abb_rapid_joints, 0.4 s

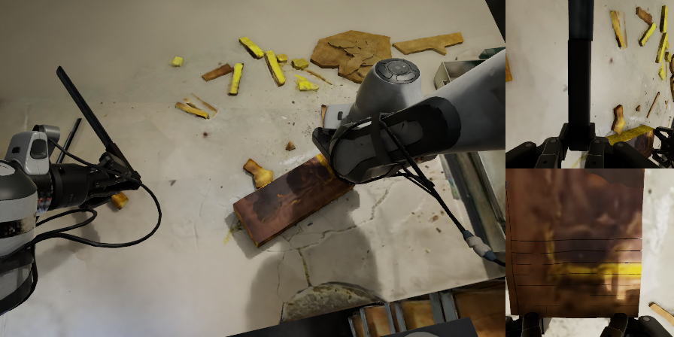R joints -4 17 6 -143 -4 158 -104, 462 -276 13, -2 1 -100, 94 34 -1, 61. L joints -9 -8 9 -153 -70 144 31, 459 215 156, 30 -57 -77, 36 -68 64, 25. Camera 147 21 772, 43 -8 -90, -19 -98 0
T_ROB_R: MoveAbsJ [-3.6,16.7,6.2,-143.1,-4.1,158.4,-104.2], vmax, fine, tool0;
T_ROB_R: g_MoveTo 61.4;
T_ROB_L: MoveAbsJ [-8.6,-7.6,8.7,-152.9,-69.5,143.7,31.0], vmax, fine, tool0;
T_ROB_L: g_MoveTo 24.7;

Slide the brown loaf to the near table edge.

T_ROB_R: MoveAbsJ [6.0,9.8,7.8,-153.0,-5.7,162.2,-85.4], vmax, fine, tool0;
T_ROB_R: g_MoveTo 61.7;
T_ROB_L: g_MoveTo 0.4;
